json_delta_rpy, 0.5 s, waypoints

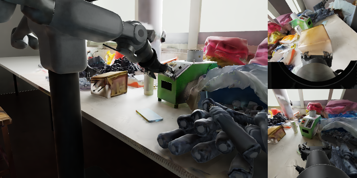R 301 -322 193, 78 24 -58, 30 -96 0, 89. L 360 316 68, 33 -72 -61, -93 -13 -34, 89. Camera -348 -911 361, 61 75 -24, 78 -63 0

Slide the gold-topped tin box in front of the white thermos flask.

{"left": {"position": {"x": 9.5, "y": -69.9, "z": 2.4}, "rotation": {"roll": -0.3, "pitch": -0.3, "yaw": 0.2}}}
